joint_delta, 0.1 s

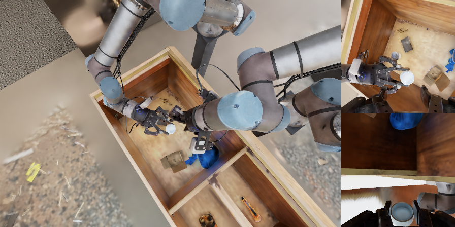R joints 91 -33 75 -47 -29 -174, 530 60 430, -48 88 -4, -88 -48 1, 41. L joints 57 -85 122 -148 -99 -61, 506 92 554, 23 -34 -91, -40 82 -40, 61. Camera 624 210 1145, -18 -27 -94, -83 56 0

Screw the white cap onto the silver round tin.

R480499457614470437461 L491562483449479453499
